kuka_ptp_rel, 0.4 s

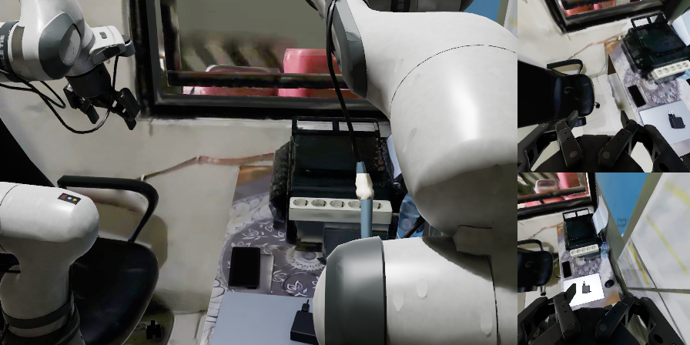R joints 10 -66 4 -141 -2 103 13, 296 -242 544, 49 -1 -87, -2 -100 0, 89. L joints 8 -63 3 -164 -2 127 12, 349 352 384, 46 -1 -89, -3 -100 -1, 89. Camera -582 -302 828, 84 30 -45, 34 -94 0

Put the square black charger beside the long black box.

R: PTP_REL {A1 0.05, A2 0.12, A3 -0.07, A4 0.03, A5 0.01, A6 0.07, A7 0.06}
R: GRIP(89.2)
